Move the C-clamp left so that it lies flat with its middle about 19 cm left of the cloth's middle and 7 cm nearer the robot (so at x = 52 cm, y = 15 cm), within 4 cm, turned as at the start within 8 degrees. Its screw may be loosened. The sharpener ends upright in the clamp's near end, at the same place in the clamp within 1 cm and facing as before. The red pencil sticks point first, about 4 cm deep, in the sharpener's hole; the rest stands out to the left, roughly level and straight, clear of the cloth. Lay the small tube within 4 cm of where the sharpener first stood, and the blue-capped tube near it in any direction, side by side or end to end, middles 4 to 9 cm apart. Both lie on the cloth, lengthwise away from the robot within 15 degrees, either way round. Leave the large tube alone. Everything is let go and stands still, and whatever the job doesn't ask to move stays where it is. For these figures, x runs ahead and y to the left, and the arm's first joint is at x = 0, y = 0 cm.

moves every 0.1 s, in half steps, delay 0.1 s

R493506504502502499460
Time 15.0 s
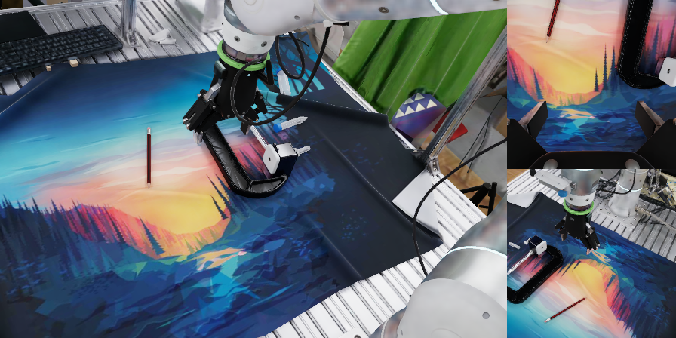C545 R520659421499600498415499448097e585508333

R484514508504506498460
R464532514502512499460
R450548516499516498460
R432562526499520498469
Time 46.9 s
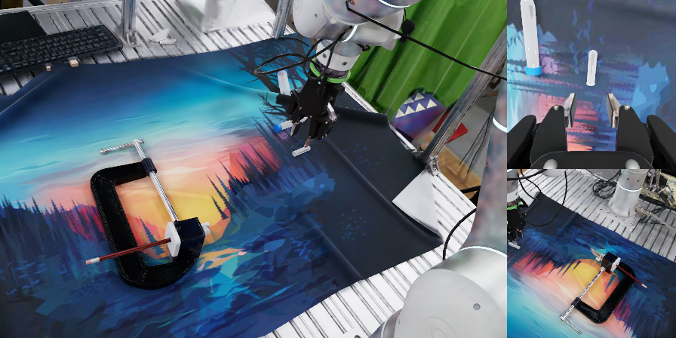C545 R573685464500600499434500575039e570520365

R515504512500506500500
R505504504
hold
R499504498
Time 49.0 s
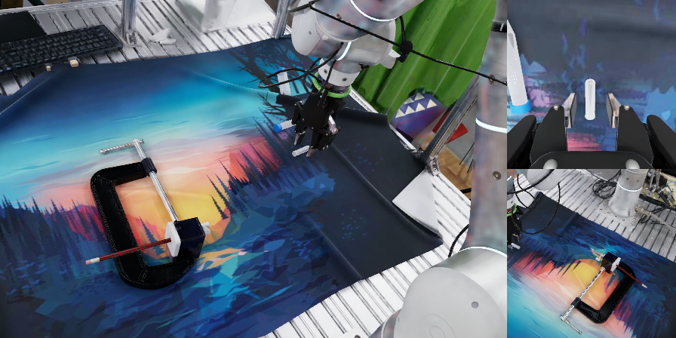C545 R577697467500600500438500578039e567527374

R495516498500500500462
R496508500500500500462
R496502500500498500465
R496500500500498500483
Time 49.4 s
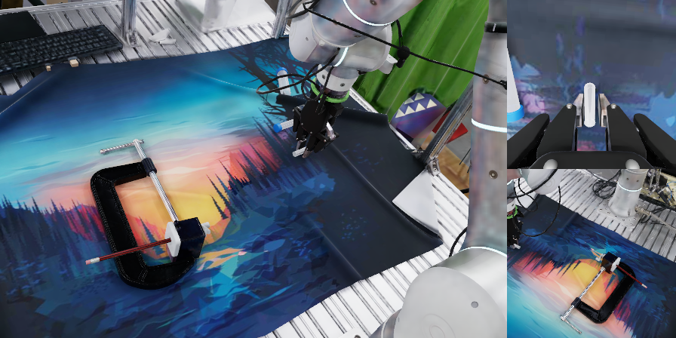C545 R577700467500600500438500578014e566528375

R495502498498500501491
R495502498498500501490
R495502498500498500490
R495502498
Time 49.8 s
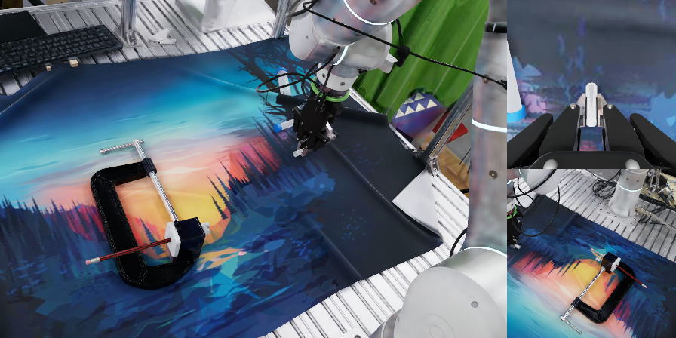C545 R577700468500600500438500578011e566528375

R496502497
R495502496
R495488496
R496476497
R493454499500494500490
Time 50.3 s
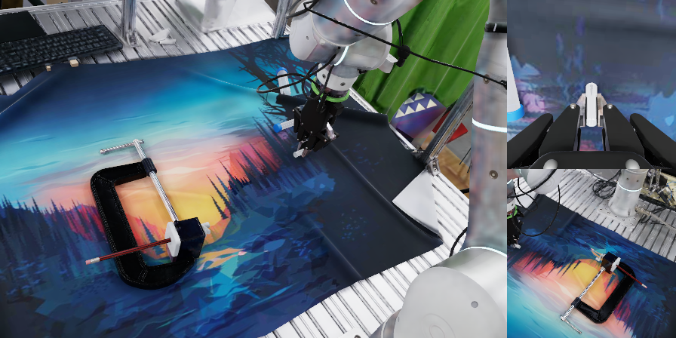C545 R577699467500600499437501578011e567527375

R494436501503488501490
R484450495503468501490
R478472482501452502490
R467492465498440501490
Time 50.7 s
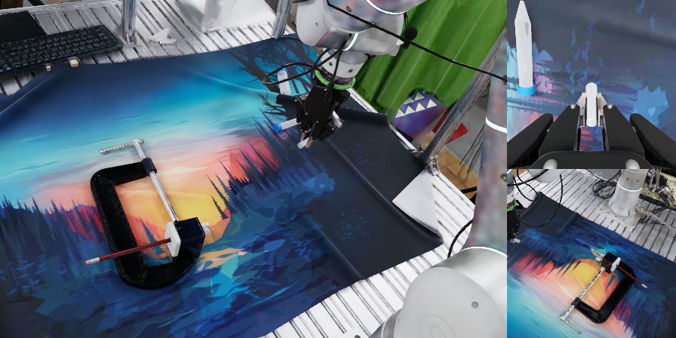C545 R577690466501600500425500566011e570523369

R463498458498430501490
R458498457501428502490
R458498457501428502490
R458500454498426501490
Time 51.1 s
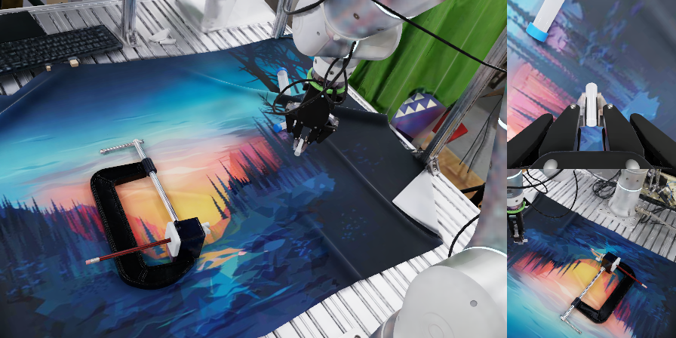C545 R571690459501600500402501520011e573520365

R459500456498428501490
R460498457501430502490
R460498457501430502490
R468508463498446501490
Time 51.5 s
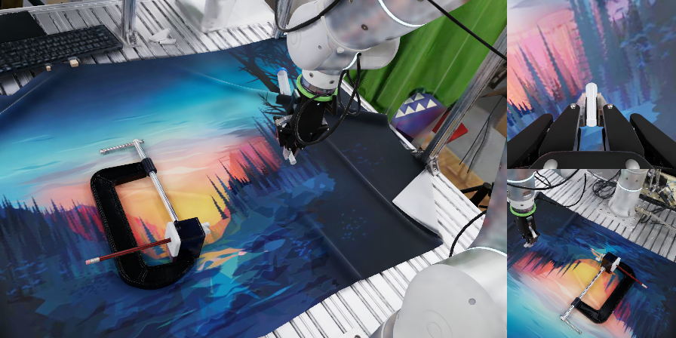C545 R565690452501600500406501467011e577518361

R475518472498462501490
R486534485500480500490
R495550489500494500490
R498548487
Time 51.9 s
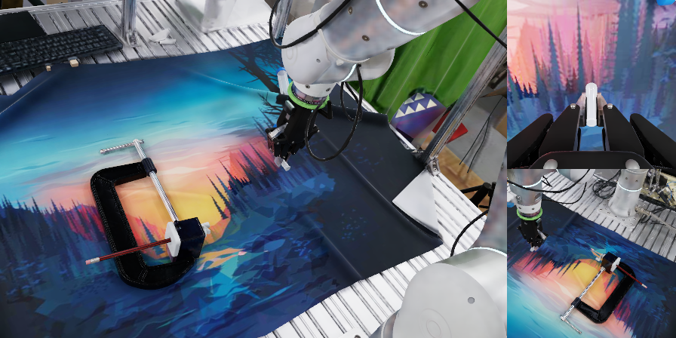C545 R561693449500600501416501446011e577518362

R499536489
R497518495497498499520
R496508497498498501520
R494502501500498500520
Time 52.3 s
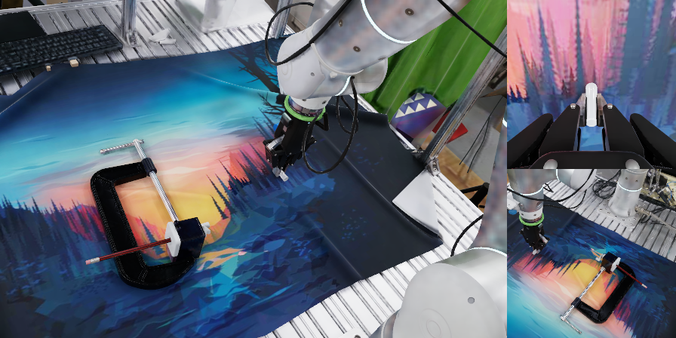C545 R561699447501600500416500445017e575520366

R494500501500500500508
R494500501
R496500500
hold
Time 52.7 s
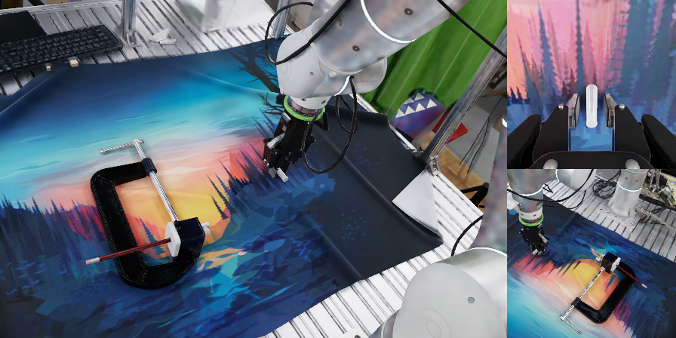C545 R561700447501600500416500446031e575520366

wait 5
R497486499
R498472501
R498440510503504501500
R497416517503508501500
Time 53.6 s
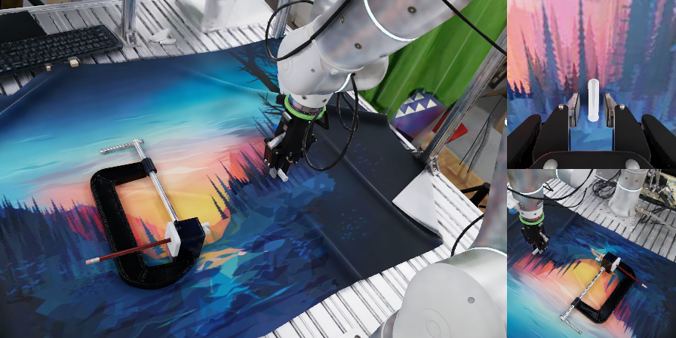C545 R561697446501600498416500446031e576519364

R503424541504524500512
R508444563505540502512
R518472576503554501510
R523488585502564499500
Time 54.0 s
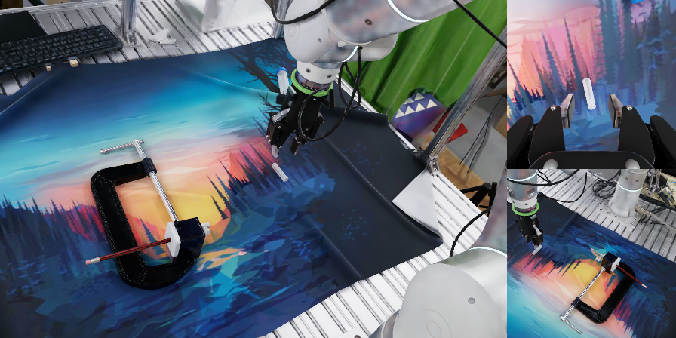C545 R562686452500600499406500466043e578517360

R526498590504566498500
R526500590504566498500
R527500587502566499500
R526498590502566499500
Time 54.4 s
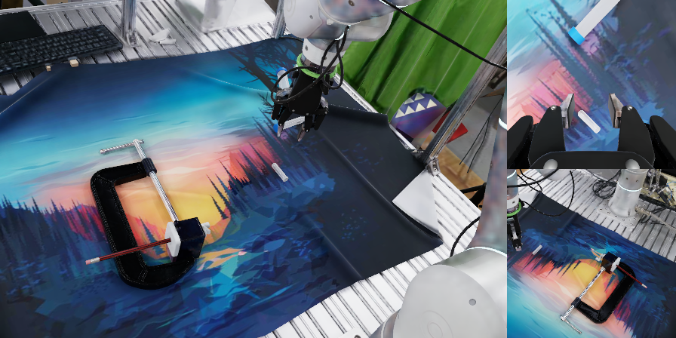C545 R565686467500600499401500516043e573522368

R528496594502566499500
R528496594502566499500
R527496587504558498500
R524496578504550498500
